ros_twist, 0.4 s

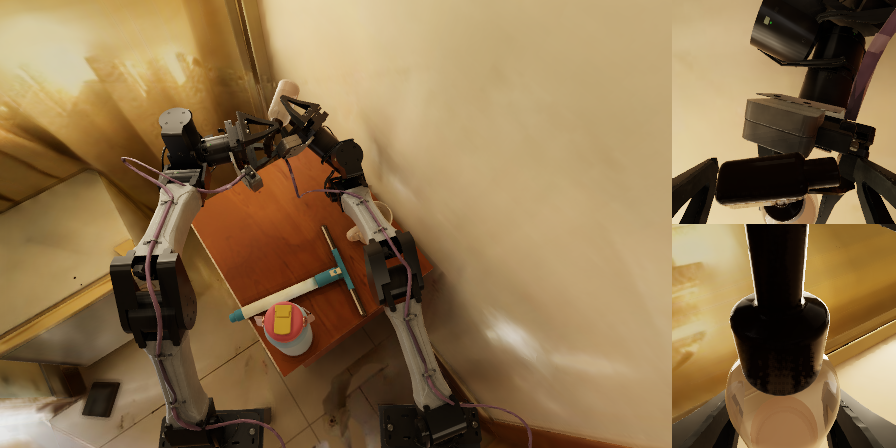R 638 75 260, 51 75 42, -3 -47 88, 48. L 557 88 262, 27 -96 -4, 7 7 -100, 85. Camera 78 -18 927, 39 -2 -92, -3 -100 2

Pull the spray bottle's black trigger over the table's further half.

right_twist: {linear: {x: -0.001, y: 0.001, z: -0.004}, angular: {x: 0.00, y: 0.00, z: 0.01}}
right_gripper: {position: 0.005}
left_twist: {linear: {x: -0.001, y: -0.001, z: 0.001}, angular: {x: 0.01, y: 0.02, z: 0.00}}
left_gripper: {position: 0.084}
